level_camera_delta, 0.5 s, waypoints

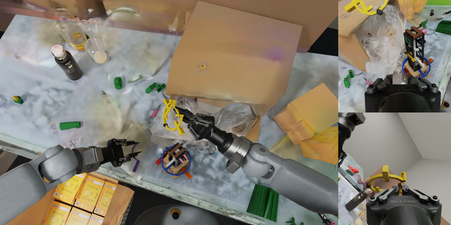R 23 764 288, -83 -22 51, 46 -78 43, 8. L -109 927 206, 65 69 32, 26 19 -95, 30. Camera 1158, 0 94 34, 100 0 0

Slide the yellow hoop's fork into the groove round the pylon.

R498511471485467508492 L510443524521535490501
